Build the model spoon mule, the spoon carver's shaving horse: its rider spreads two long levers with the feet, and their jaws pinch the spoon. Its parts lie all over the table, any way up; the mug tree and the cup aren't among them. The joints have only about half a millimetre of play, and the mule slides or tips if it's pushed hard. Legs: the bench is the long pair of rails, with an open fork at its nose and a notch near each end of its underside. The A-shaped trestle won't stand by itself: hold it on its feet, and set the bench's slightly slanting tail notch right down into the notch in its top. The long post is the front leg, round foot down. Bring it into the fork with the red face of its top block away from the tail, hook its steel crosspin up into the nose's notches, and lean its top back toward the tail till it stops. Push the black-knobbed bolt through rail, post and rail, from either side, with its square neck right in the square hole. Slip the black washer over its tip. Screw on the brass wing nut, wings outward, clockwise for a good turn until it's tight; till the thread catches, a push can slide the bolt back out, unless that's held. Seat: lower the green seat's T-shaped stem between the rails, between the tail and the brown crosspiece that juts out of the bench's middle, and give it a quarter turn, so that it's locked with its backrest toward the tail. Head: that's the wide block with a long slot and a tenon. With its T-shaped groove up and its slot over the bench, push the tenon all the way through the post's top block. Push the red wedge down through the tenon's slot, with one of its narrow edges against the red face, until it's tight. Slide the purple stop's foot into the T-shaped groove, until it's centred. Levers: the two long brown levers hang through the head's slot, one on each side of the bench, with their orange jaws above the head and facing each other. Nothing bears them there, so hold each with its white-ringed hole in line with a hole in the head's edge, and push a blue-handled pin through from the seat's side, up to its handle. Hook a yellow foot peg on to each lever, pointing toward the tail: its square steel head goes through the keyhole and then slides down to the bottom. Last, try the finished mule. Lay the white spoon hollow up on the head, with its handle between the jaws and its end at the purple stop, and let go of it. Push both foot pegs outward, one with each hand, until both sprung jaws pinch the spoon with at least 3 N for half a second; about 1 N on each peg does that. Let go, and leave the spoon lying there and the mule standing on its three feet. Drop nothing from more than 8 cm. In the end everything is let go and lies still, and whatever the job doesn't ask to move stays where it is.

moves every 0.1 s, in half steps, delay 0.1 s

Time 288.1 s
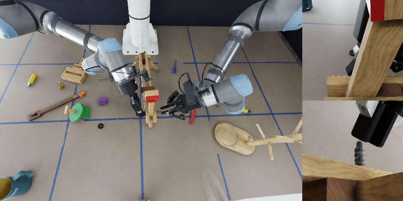C565 R500640295540567437506430429018 L522636300420560490488500599020

L515492500
L513492500
L512494498
L512494498
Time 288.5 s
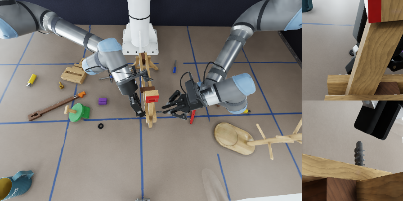C565 R500640295540567437506430429018 L523634300420560490488500599020

L512494498
L512494498
L510494499
L510494499
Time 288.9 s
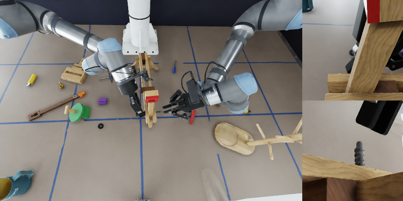C565 R500640295540567437506430429018 L524634300420560490488500599020

L510494499
L510494499
L510496499
L510496499
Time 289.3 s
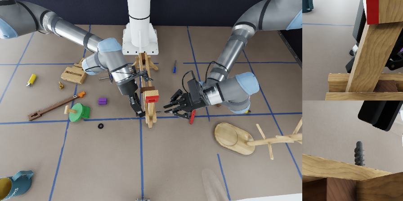C565 R500640295540567437506430429018 L525633300420560490488500599020

L510496499
L510494499
L508496500
R500502500500500500514 L506496500
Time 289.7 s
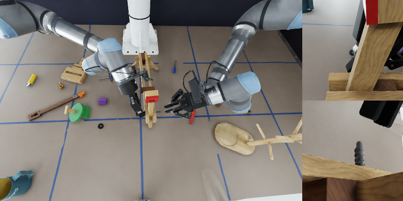C565 R500640295540567437506430429018 L526633300420560490488500599020

R500502500500500500512 L506498500
R500502500500500500512 L504498499
R502500499500500500512 L504500499
L504500499
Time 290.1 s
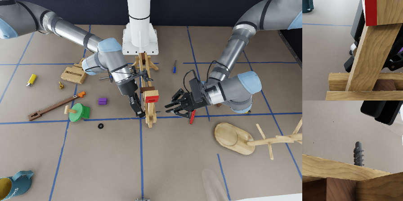C565 R500640295540567437506430429028 L526632300420560490488500599020

hold
hold
hold
hold
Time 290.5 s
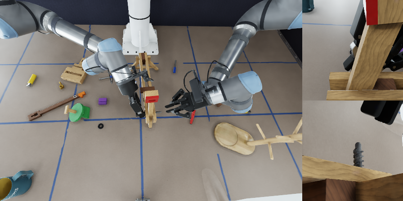C565 R500640295540567437506430429030 L526632300421560490488500599020

R492488515
R474456545
R453424574
R446416585
R456432569
R471454548
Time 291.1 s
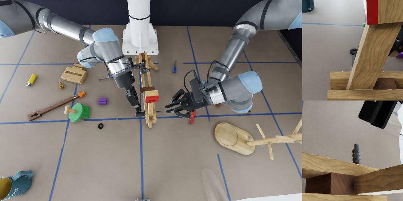C565 R496633301540567437506429429030 L527632300421560490488500599020

R483474528
R492488515
R496496507
hold
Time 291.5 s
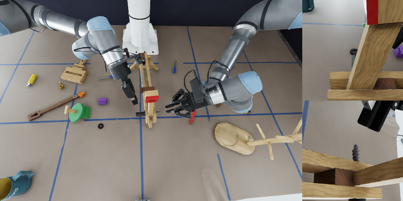C565 R493628306540567437506430429030 L527632300421560490488500599020

R501504498
R503506495
R503506495
R503506495
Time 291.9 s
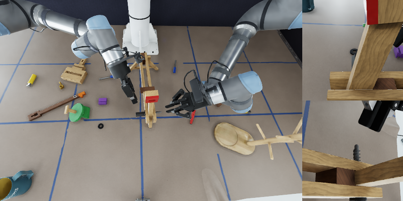C565 R493628307540567437506430429030 L527632300421560490488500599020

R503502497
hold
hold
hold
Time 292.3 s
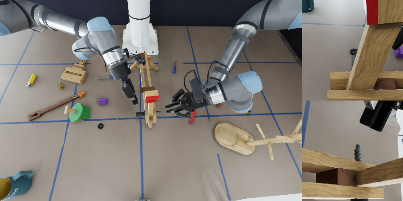C565 R493629306540567437506430429030 L527632300421560490488500599020

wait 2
R492504494503500503500
R472524483509502510500
R438550466518504520500
R395578450532506530500
R350602436547512538500
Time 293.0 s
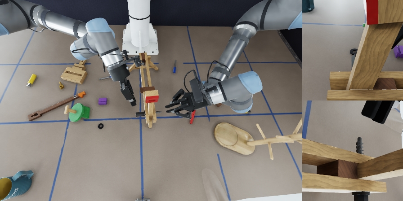C565 R490631304537570439508432427030 L527632300421560490488500599020

R306612430559518545500
R272610434572526545500
R315582453558522535500
R304566465561528530500
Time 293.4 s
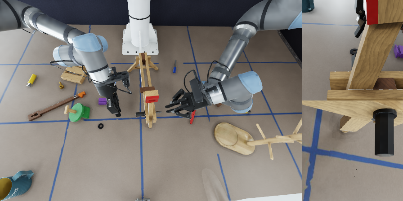C565 R470643296520587455514452413030 L527632300421560490488500599020

R303546477563534523500
R299532485566540520500
R308518492565542514500
R335506499557540510500
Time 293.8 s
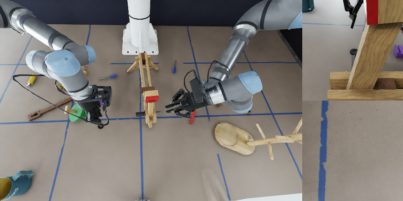C565 R446650292505597478505478403030 L527632300421560490488500599020

R375498502545532505500
R420498503530522504500
R453498504517514501500
R475500501509508502500
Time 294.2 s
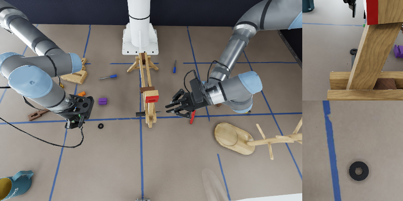C565 R430650292501600498492498400030 L527632300421560490488500599020

R488500502
R492502500
R496502501
hold
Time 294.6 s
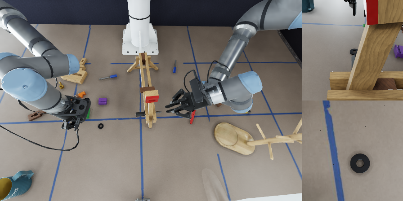C565 R428650292500600500490500401030 L527632300421560490488500599020

hold
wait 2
R519524494
R562572486
R606620483500502500500
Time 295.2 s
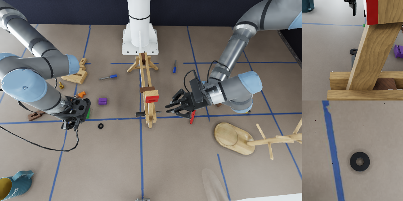C565 R428651292500600501489501401030 L527632300421560490488500599020

R619630486
R598604492
R566570497
R540538501
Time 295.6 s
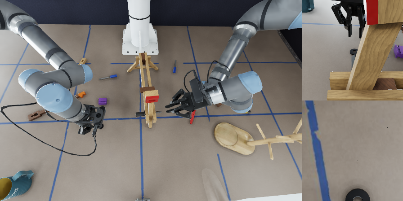C565 R439664290500600501488501401030 L527632300421560490488500599020

R521518502
R513508502
R509504502
R507502502
